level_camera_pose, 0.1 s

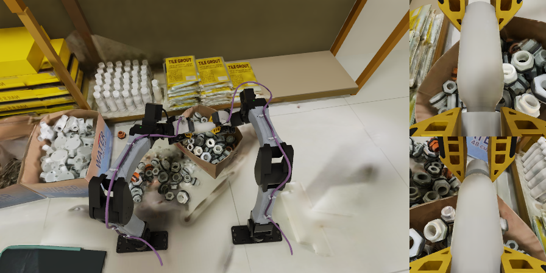R 29 732 543, -89 46 3, -18 -42 89, 27. L -67 736 526, 75 53 39, 19 40 -90, 27. Camera 968, 0 83 56, 100 0 0
R507683386411546503482458589027 L483684381575553539519540410027

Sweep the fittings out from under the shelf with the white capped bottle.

R507683386411546503481458589000 L483684381575553540519540410052
